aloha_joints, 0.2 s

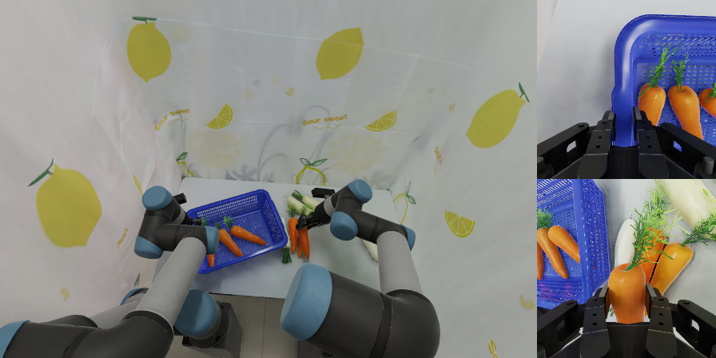R joints -200 -103 139 -113 -63 -41, 333 -89 120, -5 50 -87, 29 -82 -49, 35. L joints -180 -110 147 -130 -97 -24, 278 331 100, 5 -12 -99, 40 -91 14, 17. Camera -132 32 1089, 57 2 -82, 7 -100 2
[-3.147, -1.924, 2.574, -2.275, -1.696, -0.421, 0.20, -3.486, -1.793, 2.434, -1.974, -1.099, -0.712, 0.42]

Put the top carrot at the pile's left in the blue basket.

[-3.147, -1.924, 2.574, -2.275, -1.696, -0.421, 0.00, -3.430, -1.762, 2.391, -1.968, -1.131, -0.682, 0.00]
